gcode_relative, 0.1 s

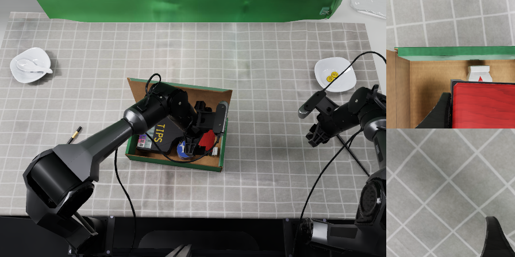R 271 -322 77, 4 16 -99, 71 -70 -9, 26. L 239 -18 112, -10 -38 -92, -98 18 3, 76. Camera 2 2 856, 34 2 -94, 2 -100 -2

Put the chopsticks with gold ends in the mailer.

T1 G91 G1 X-0.4 Y-13.7 Z-2.5 A-0.1 B-0.5 C-1.6 S25.9
T2 G91 G1 X0.2 Y0.5 Z-0.3 A0.0 B0.0 C0.0 S64.1
